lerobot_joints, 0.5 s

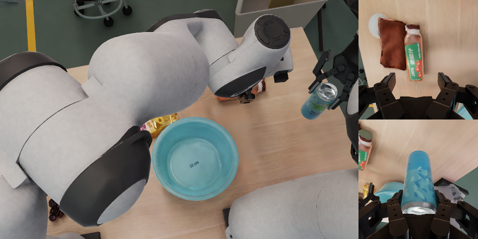R joints 5 -8 -46 -140 4 99 -30, 258 -431 215, -32 49 -81, -84 -55 0, 49. L joints -59 25 3 -115 14 146 -19, 369 -264 127, 19 -1 -98, -98 6 -19, 70. Camera -38 -29 992, 36 -6 -93, -17 -99 0
{"right_j1.pos": 4.6, "right_j2.pos": -8.1, "right_j3.pos": -45.8, "right_j4.pos": -139.5, "right_j5.pos": 4.5, "right_j6.pos": 99.3, "right_j7.pos": -29.5, "right_grip.pos": 58, "left_j1.pos": -59.0, "left_j2.pos": 24.5, "left_j3.pos": 2.7, "left_j4.pos": -115.2, "left_j5.pos": 13.6, "left_j6.pos": 145.8, "left_j7.pos": -18.5, "left_grip.pos": 83}

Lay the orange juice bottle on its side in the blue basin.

{"right_j1.pos": 4.6, "right_j2.pos": -8.1, "right_j3.pos": -45.8, "right_j4.pos": -139.5, "right_j5.pos": 4.5, "right_j6.pos": 99.3, "right_j7.pos": -29.5, "right_grip.pos": 11, "left_j1.pos": -60.4, "left_j2.pos": 26.8, "left_j3.pos": 4.0, "left_j4.pos": -113.2, "left_j5.pos": 14.6, "left_j6.pos": 145.9, "left_j7.pos": -22.2, "left_grip.pos": 76}
